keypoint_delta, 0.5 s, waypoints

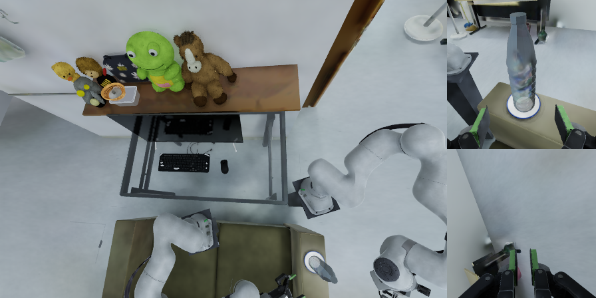R 642 1028 -312, 62 71 -33, -62 71 34, 20. L 209 1124 -373, 87 34 35, 36 2 -93, 87. Camera 1332, -14 94 29, 99 15 0

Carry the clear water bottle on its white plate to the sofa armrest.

done
